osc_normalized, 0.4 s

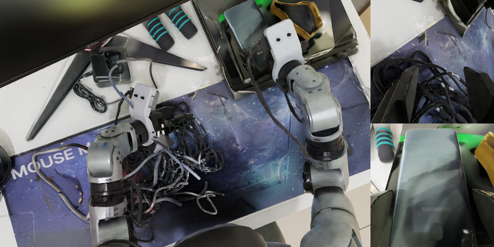R 378 -217 114, 78 9 -61, 12 -99 0, 81. L 313 -24 38, 19 -83 -52, -58 -53 62, 47. Camera 158 17 843, 16 -5 -99, -32 -95 0

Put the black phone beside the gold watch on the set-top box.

[-0.195, -0.066, 0.214, 0.041, -0.195, 0.143, -1.00, 0.117, 0.130, 0.063, -0.004, -0.004, 0.002, -0.19]
